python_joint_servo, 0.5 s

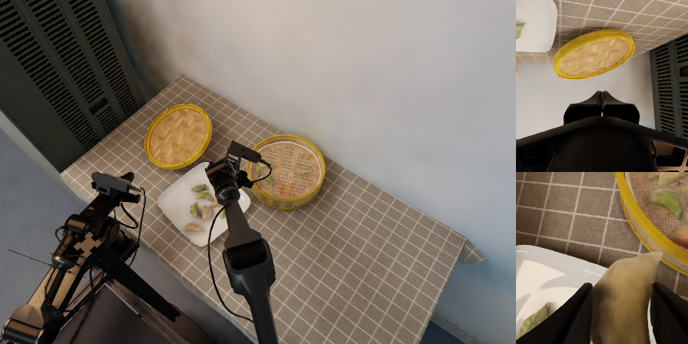R joints 52 131 -111 -18 51 53, 372 113 119, 44 20 -88, 17 -98 -13, 31. L joints 21 -1 2 -4 24 6, 163 352 160, 88 31 -35, -30 95 8, 0. Camera -40 -284 1061, 42 31 -85, 59 -81 0
right.servo_j([0.901, 2.282, -1.941, -0.307, 0.896, 0.927])
right.gripper.move(0.031)
left.servo_j([0.370, -0.011, 0.029, -0.071, 0.413, 0.103])
left.gripper.move(0.000)

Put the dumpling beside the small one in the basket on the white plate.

right.servo_j([1.017, 2.333, -2.025, -0.285, 0.948, 0.824])
right.gripper.move(0.027)
